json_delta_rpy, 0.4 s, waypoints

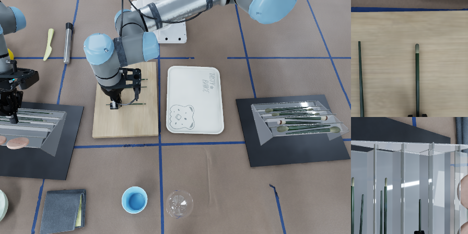R 521 -494 84, 59 -7 -81, 80 -9 59, 3. L 438 -162 33, 0 0 -100, 100 1 0, 15. Camera 847 -13 808, -40 8 -91, 6 100 6

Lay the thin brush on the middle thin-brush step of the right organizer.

{"right": {"position": {"x": -0.1, "y": 1.3, "z": 0.0}, "grip": 0.21}, "left": {"position": {"x": 0.4, "y": -0.1, "z": -1.3}, "rotation": {"roll": 0.0, "pitch": -0.1, "yaw": 0.1}, "grip": 0.00}}
